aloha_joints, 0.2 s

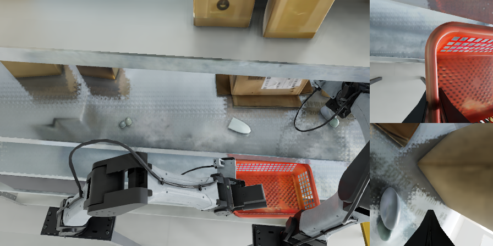R joints -18 96 72 -27 11 -68, 415 -475 71, 53 -36 -77, 53 -56 63, 0. L joints -81 125 84 -31 -26 -85, 147 -139 -67, 48 -21 -85, 7 -96 28, 12. Camera -93 -14 739, 50 4 -87, 8 -100 0
[-1.417, 2.176, 1.470, -0.545, -0.462, -1.485, 0.12, -0.306, 1.679, 1.251, -0.471, 0.188, -1.179, 0.00]

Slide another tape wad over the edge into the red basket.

[-1.417, 2.176, 1.470, -0.545, -0.462, -1.485, 0.00, -0.322, 1.746, 1.259, -0.382, 0.221, -1.159, 0.00]
